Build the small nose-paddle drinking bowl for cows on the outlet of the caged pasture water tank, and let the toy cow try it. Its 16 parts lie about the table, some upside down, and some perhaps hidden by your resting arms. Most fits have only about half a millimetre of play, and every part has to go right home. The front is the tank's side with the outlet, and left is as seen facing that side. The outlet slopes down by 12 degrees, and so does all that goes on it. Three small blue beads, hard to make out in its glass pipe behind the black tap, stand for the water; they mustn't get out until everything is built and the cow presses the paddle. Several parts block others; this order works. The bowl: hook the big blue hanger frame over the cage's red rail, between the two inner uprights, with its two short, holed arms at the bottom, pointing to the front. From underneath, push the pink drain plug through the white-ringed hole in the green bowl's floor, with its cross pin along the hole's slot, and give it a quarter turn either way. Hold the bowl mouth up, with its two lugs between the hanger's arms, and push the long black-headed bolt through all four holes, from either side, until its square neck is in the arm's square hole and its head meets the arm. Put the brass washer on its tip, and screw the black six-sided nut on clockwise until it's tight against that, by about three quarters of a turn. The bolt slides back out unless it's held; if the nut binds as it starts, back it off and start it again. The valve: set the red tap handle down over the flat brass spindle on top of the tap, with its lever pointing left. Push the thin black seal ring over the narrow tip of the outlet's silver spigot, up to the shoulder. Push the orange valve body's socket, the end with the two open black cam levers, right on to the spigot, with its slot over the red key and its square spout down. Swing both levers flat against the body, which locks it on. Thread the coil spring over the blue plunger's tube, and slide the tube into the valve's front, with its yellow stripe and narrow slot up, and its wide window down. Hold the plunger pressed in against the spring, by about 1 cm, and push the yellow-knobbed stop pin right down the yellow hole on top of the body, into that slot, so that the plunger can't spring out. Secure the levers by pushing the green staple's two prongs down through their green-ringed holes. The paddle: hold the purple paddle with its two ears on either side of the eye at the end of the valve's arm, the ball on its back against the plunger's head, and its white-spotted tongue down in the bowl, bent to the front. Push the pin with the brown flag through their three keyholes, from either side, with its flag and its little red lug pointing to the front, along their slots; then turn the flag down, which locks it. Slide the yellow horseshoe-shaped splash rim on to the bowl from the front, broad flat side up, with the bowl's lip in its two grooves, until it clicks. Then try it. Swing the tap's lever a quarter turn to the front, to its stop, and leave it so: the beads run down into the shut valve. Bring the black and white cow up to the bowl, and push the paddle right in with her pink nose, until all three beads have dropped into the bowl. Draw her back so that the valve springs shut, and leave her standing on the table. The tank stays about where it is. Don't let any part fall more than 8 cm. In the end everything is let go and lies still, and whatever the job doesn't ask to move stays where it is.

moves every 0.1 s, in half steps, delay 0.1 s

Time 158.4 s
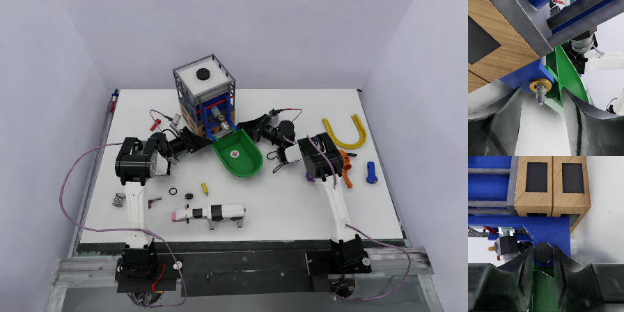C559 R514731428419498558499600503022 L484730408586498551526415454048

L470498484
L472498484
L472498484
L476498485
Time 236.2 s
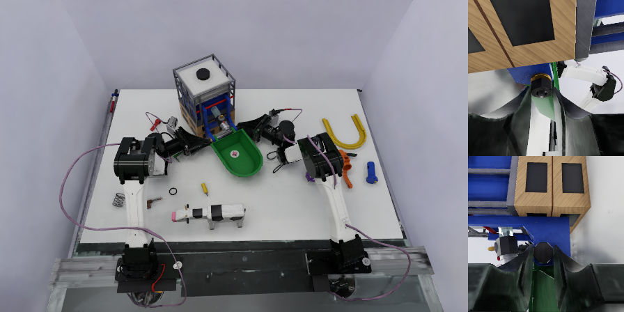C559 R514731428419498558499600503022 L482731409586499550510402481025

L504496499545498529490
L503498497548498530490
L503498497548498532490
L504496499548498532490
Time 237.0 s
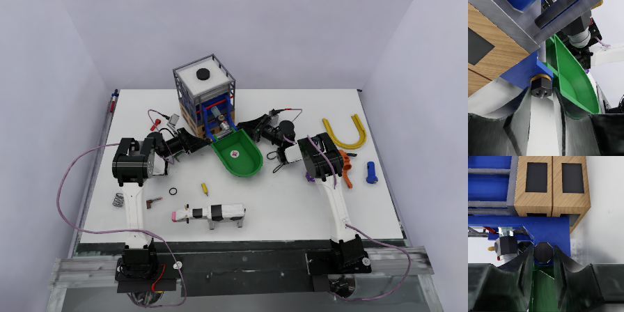C559 R514731428419498558499600503022 L482729408586498550533426441025

L505498497546498533490
L505500497546498531490
L505500497546498531490
L505500497546498531490
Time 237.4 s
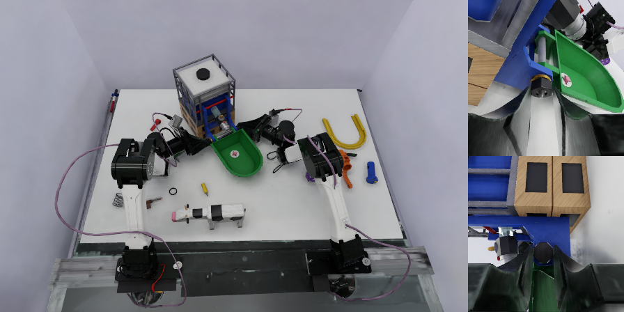C559 R514731428419498558499600503022 L483729408586499550542447427025

L505500497548498532490
L505500497548498532490
L505500497548498532490
L505500497548498530490
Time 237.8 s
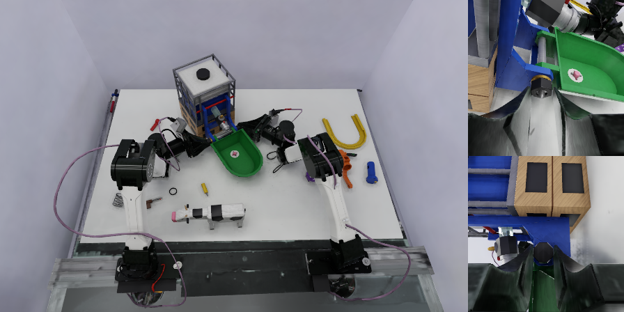C559 R514731428419498558499600503022 L483729407586499550548472417025

L505500497548498530490
L503502497534498523490
L504502499520498516490
L502502500508498508490
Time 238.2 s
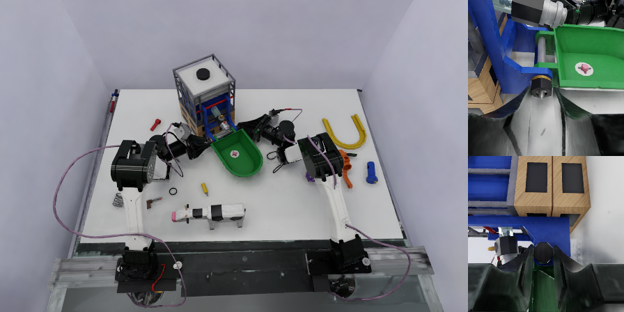C559 R514731428419498558499600503022 L483729407587499550550494413025

hold
hold
hold
L502502500510496508490
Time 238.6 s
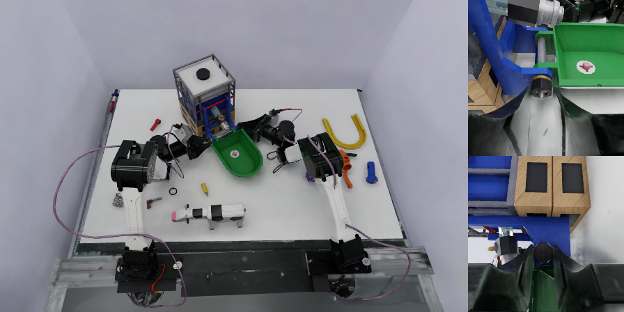C559 R514731428419498558499600503022 L484729407587499550550498413025

L504502499520496514490
L503502497531498520490
L503502497536498525490
L503502497541500526490
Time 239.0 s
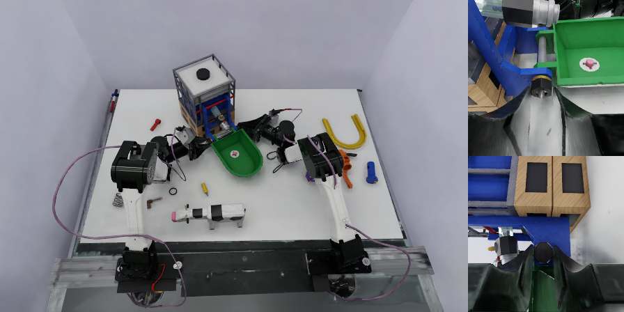C559 R514731428419498558499600503022 L484729406586500551551512415025

L503502497543500525490
L503502497543500525490
L503502497543500525490
L503502497543500525490
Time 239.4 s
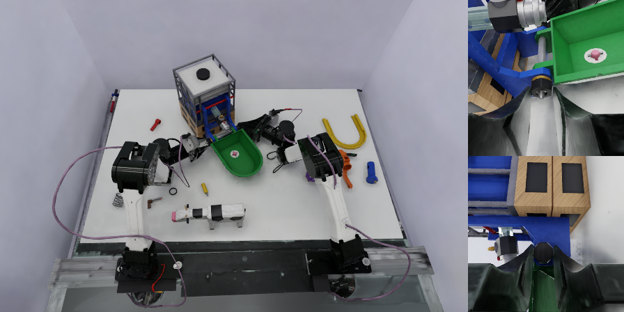C559 R514731428419498558499600503022 L484729406586501551548536420025

L503502497543500525490
L503504497543500525490
L503504497543500525490
L502502500531500518490
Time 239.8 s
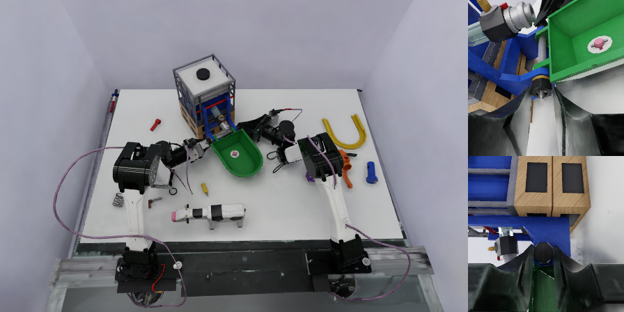C559 R514731428419498558499600503022 L485729405586501552542557429025

L502502500519500510490
L502502500509500504490
hold
hold
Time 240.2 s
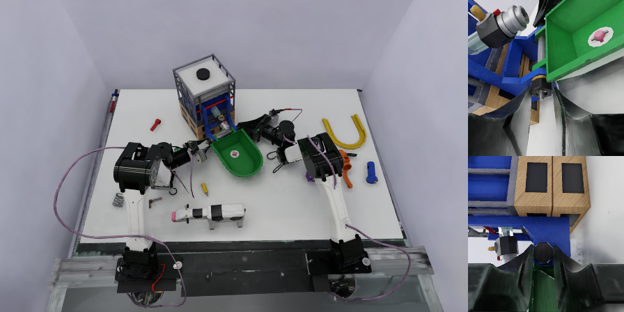C559 R514731428419498558499600503022 L485729405586502552538565434025

hold
hold
L500500500502502498515
L500500500502502498515
L500500500500502498515
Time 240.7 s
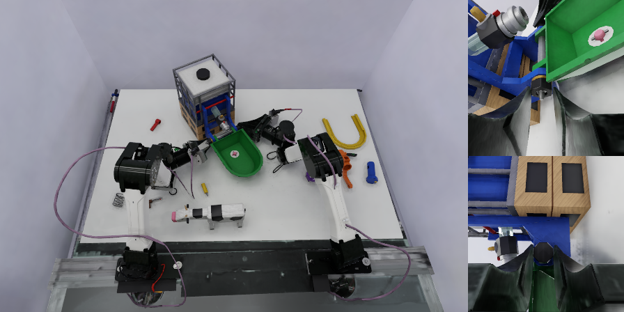C559 R514731428419498558499600503022 L485730405586502552538565434038

L500492502
L498486502
L498486502
L498486502
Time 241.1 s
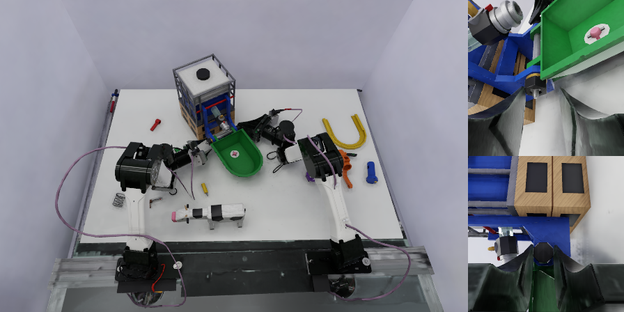C559 R514731428419498558499600503022 L485731405586502552539564433040

L480488494
L466492487
L470494484
L472494484488500492500
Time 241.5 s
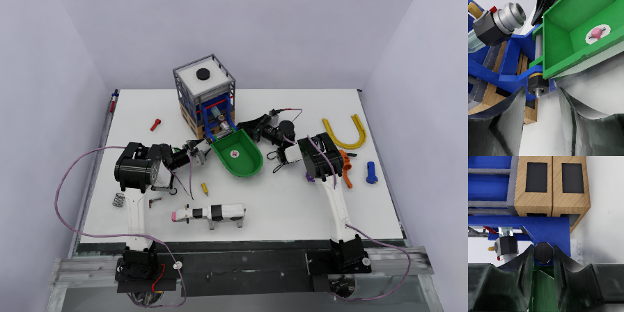C559 R514731428419498558499600503022 L482731404586501552539564434040

L483492487477502487500
L492490490465502479500
L492488492457502475500
L493488495453502472500
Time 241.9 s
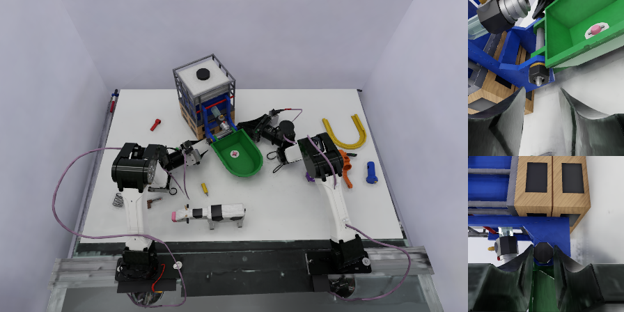C559 R514731428419498558499600503022 L481731403586501552544553427040

L493490497450502470500
L494488501450502470500
L495488503448502470500
L494490501448502470500
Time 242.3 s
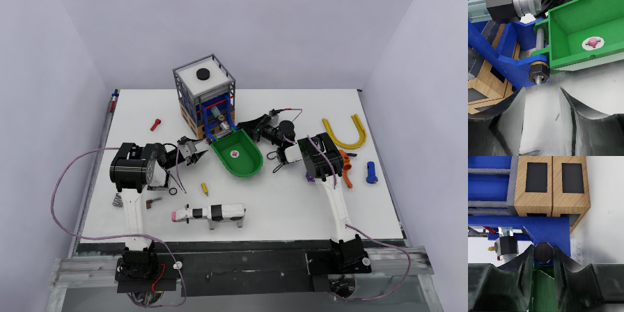C559 R514731428419498558499600503022 L481730403586500552549529418040

L494490501446502471500
L492490502446502471500
L492490502446502471500
L494490501448502470500
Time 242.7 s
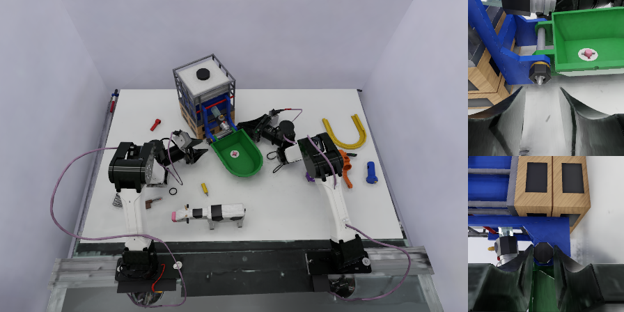C559 R514731428419498558499600503022 L480730404586500551551502414040

L494494501448502469500
L494496499446502469500
L494502501446502469500
L492510500444502471500
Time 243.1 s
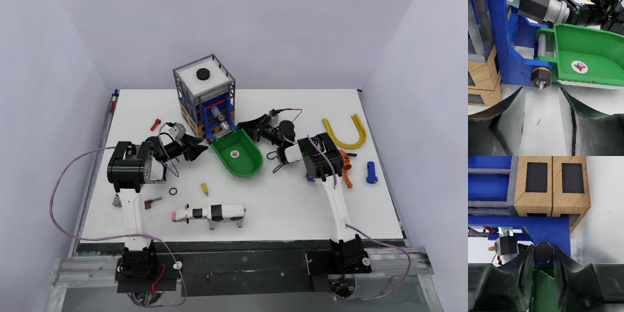C559 R514731428419498558499600503022 L480727405586499551550476417040

L494516499443504472500
L493518497440504470500
L493518497440504470500
L493518497440502470500
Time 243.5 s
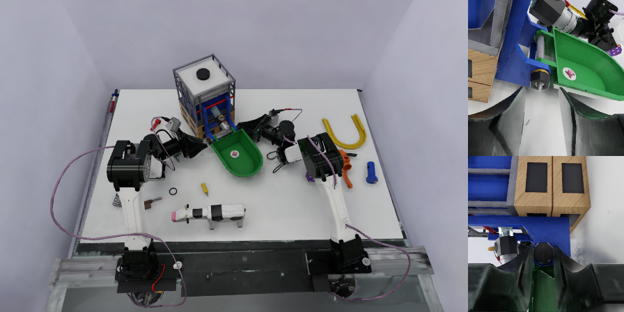C559 R514731428419498558499600503022 L480727406586499551543450425040

L493518497443502472500
L494516499443502472500
L492516500444502471500
L492516500442502470500
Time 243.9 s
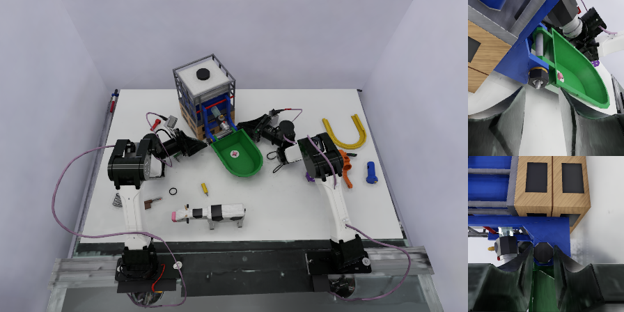C559 R514731428419498558499600503022 L480728406586499550535428439040

L492516500442502470500
L494512499444502471500
L494510499446502471500
L494508499448502470500
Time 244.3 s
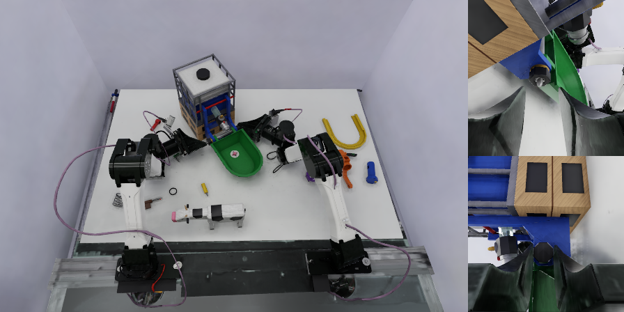C559 R514731428419498558499600503022 L479730406586500550523411460040

L492510502448502470500
L497508503460502478500
L503504505474500485500
L508500508486500491500
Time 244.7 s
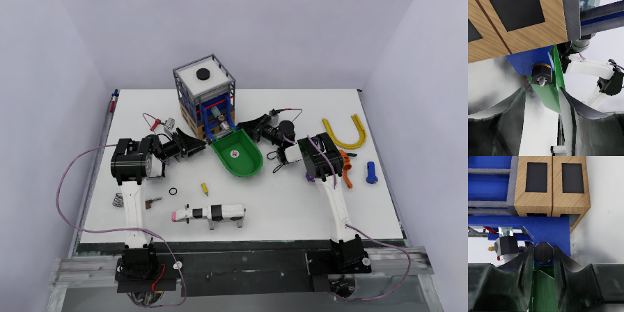C559 R514731428419498558499600503022 L479731406586500550511402481040

L510502510493500495500
L504504509
L505506505
L505508503
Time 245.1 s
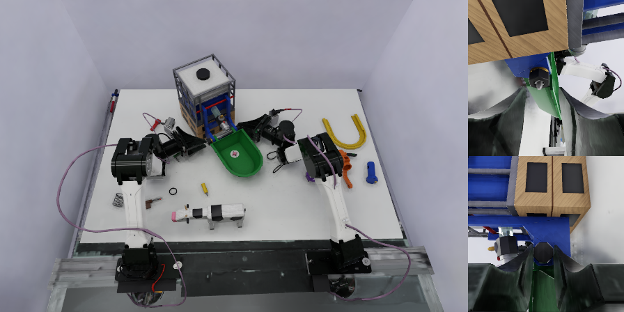C559 R514731428419498558499600503022 L480730407587499550509402484040

L505508503
L503508503
L503508503
L503508503
L500504502
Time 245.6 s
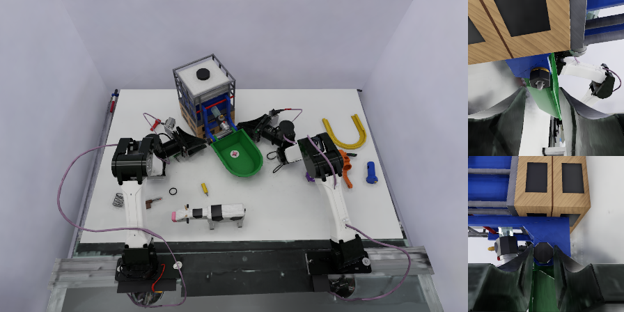C559 R514731428419498558499600503022 L480731407587500550509402484040

hold
hold
hold
L505500503498500498500
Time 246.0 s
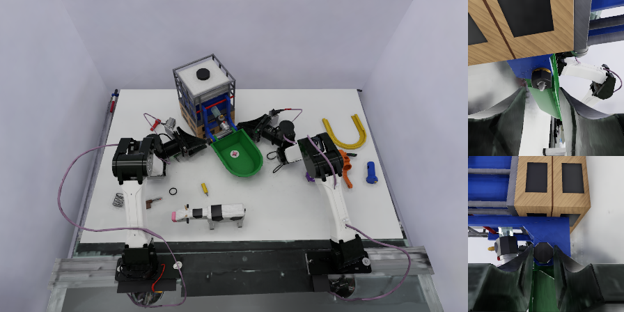C559 R514731428419498558499600503022 L480731407586500550509402484040

L510500506
L510500506
L511502506493500497500
L513504505491500496500
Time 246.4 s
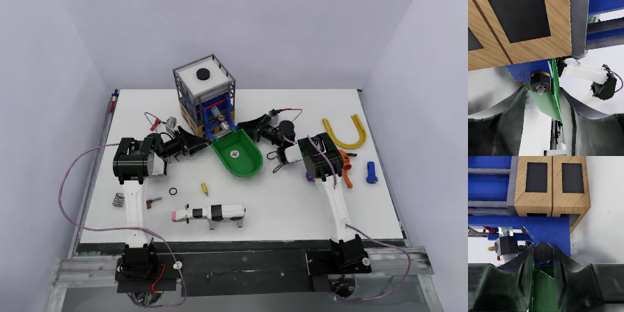C559 R514731428419498558499600503022 L481730408586499550509402483040

L510504506489500496500
L507504505489500496500
L502504502491500496500
L500504500491500496500
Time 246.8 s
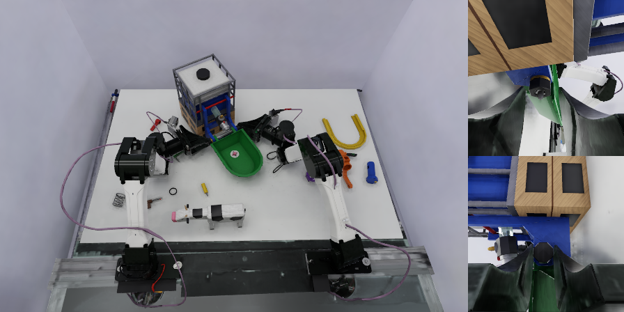C559 R514731428419498558499600503022 L483731409586499550508402484040

L500504500493500497500
L500502500493500497500
L500500500495500497460
L500502500496500499460
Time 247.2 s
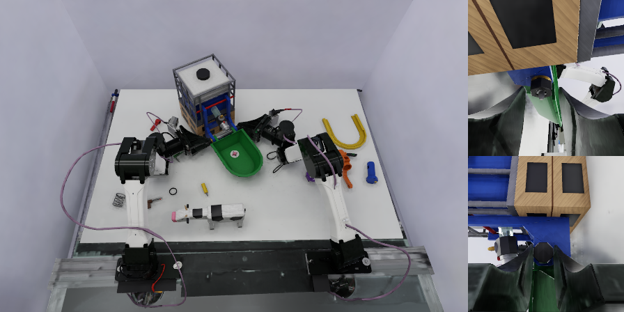C559 R514731428419498558499600503022 L483731409586499550507401486026

L500502500498500498475
L500502500498500500476
L500500500500500500476
L500500500500500500476
